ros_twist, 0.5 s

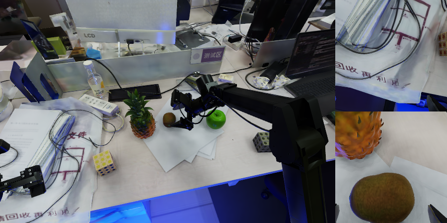R 503 -88 52, 21 72 -66, 96 -28 0, 86. L 256 345 185, 41 8 -91, 18 -98 0, 87. Camera 75 25 603, 64 -12 -76, -19 -98 0

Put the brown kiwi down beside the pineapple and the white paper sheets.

right_twist: {linear: {x: 0.006, y: 0.024, z: -0.025}, angular: {x: -0.01, y: 0.00, z: 0.00}}
right_gripper: {position: 0.079}
left_twist: {linear: {x: 0.000, y: 0.000, z: 0.000}, angular: {x: 0.00, y: 0.00, z: 0.00}}
left_gripper: {position: 0.088}
